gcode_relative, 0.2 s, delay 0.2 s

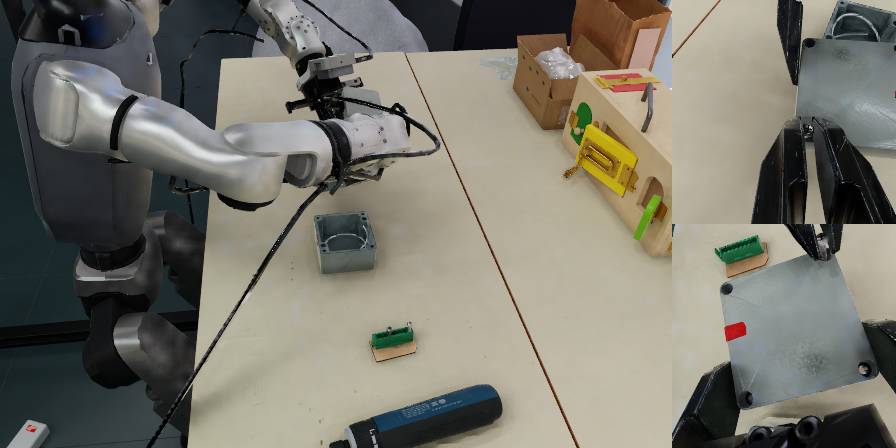R 285 11 75, -24 66 -71, 95 33 -2, 75. L 296 72 94, 33 -75 -57, -91 -41 2, 6. Camera 224 -698 580, 6 76 -65, 100 -8 1

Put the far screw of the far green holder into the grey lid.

T1 G91 G1 X0.0 Y0.0 Z0.0 A0.0 B0.0 C0.0 S60.0
T2 G91 G1 X0.0 Y0.4 Z0.7 A-0.4 B0.3 C0.2 S1.9
